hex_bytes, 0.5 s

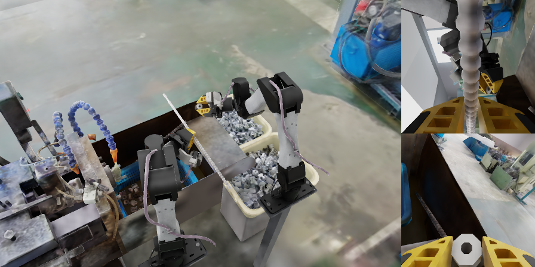R 2 988 961, -98 18 6, -4 -49 87, 26. L -24 929 764, 68 7 73, -9 100 -1, 10. Camera 1105, 0 77 64, 100 -1 0

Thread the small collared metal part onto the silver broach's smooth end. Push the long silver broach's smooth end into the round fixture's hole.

8D8A119437F692E3DCFFF88F7947C082381A7E9FFF
